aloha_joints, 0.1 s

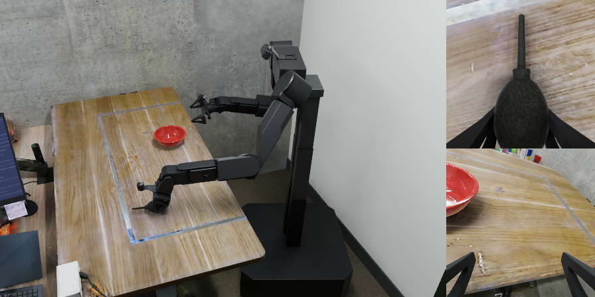R joints 3 12 4 -105 6 3 33, 561 -234 71, 93 0 -36, 11 -95 31, 99. L joints 39 -33 -14 51 34 -4 -69, 673 453 23, 34 3 -94, 10 -99 0, 46. Torso joints 20. Base. Camera 404 1797 1234, 0 -83 -56, -100 0 0
[0.673, -0.569, -0.246, 0.894, 0.596, -0.074, -1.202, 0.46, 0.052, 0.210, 0.074, -1.832, 0.098, 0.051, 0.571, 0.99, 0.020, 0.000, 0.000, 0.000]

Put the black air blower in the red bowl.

[0.675, -0.569, -0.246, 0.898, 0.596, -0.066, -1.223, 0.40, 0.052, 0.210, 0.074, -1.832, 0.098, 0.051, 0.571, 0.99, 0.020, 0.000, 0.000, 0.000]
